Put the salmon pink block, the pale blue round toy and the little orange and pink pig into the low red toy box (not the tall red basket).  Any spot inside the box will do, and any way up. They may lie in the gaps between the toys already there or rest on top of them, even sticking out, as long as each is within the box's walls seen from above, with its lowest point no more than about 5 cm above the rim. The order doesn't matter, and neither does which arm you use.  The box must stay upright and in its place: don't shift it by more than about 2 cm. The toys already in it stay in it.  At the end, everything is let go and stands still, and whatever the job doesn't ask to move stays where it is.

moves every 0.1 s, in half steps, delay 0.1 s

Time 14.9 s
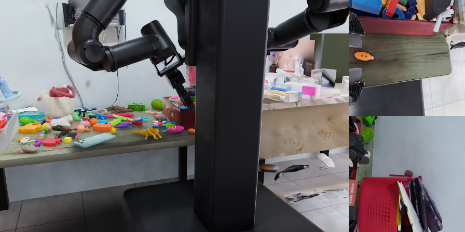C515 R554529616458528586590501544083e608474487 L515575561543588521525511404031e433512492

L500538503502500504500
L500530503
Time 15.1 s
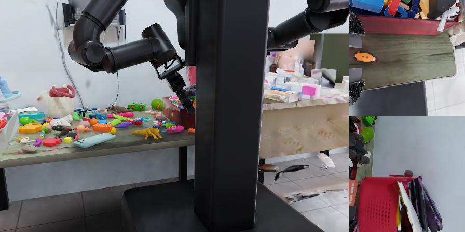C515 R554529616458528586590501544083e608474487 L515579562541588522525512404031e434513492

L502524501
L500520503502500501500
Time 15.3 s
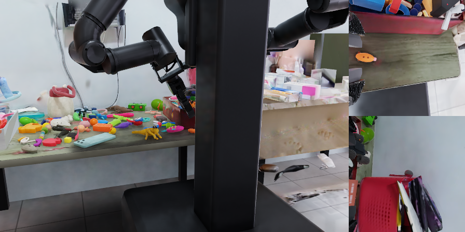C515 R554529616458528586590501544083e608474487 L515581562541589522525512404031e434513492

L499518502
L500516500502500501500
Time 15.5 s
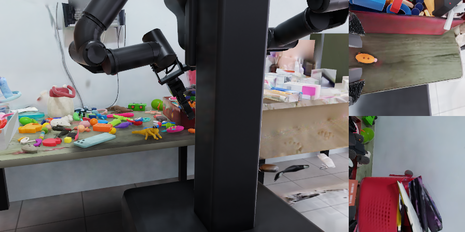C515 R554529616458528586590501544083e608474487 L515583562541589522525513404031e435513492

L502516501
L502516501502500501500
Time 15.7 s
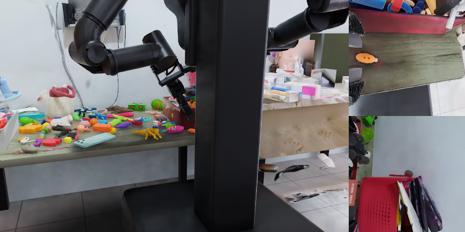C515 R554529616458528586590501544083e608474487 L515584562540589523525514404031e435513491

L502510501
L500506500
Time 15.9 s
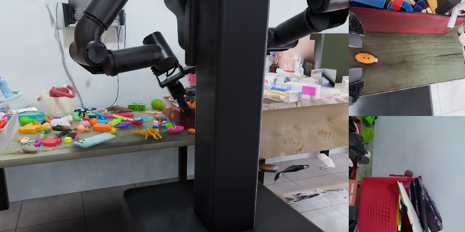C515 R554529616458528586590501544083e608474487 L515585562540589523525514404031e435513491

hold
hold
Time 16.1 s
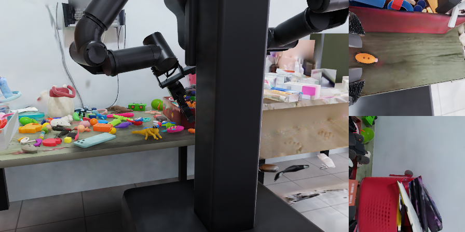C515 R554529616458528586590501544083e608474487 L515586562540589523525514404031e435513491

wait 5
L505520504
L508536506
L506538505
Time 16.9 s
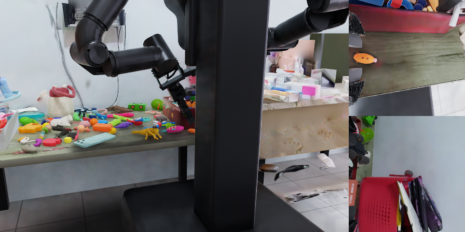C515 R554529616458528586590501544083e608474487 L516589563540589523525514404031e436514491

L503520502
L503516502
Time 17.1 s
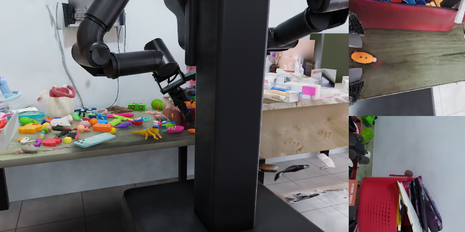C515 R554529616458528586590501544083e608474487 L516592563540589523525514404031e437514492

L503520502
L503520502
